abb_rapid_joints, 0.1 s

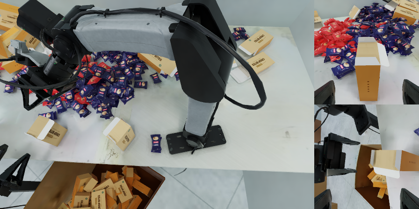R joints 57 97 81 -38 -44 16, 131 14 218, -35 73 -58, 66 -24 -71, 71. L joints -120 90 42 -45 -78 -94, 30 126 133, 85 -48 -21, -50 -87 -1, 72. Camera -121 -246 599, 43 -7 -90, -18 -98 -1
T_ROB_R: MoveAbsJ [56.6,97.3,81.1,-38.4,-44.4,16.4], vmax, fine, tool0;
T_ROB_R: g_MoveTo 71.4;
T_ROB_L: MoveAbsJ [-120.4,90.3,41.7,-45.4,-77.7,-93.6], vmax, fine, tool0;
T_ROB_L: g_MoveTo 71.9;

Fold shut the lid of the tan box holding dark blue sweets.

Stop;
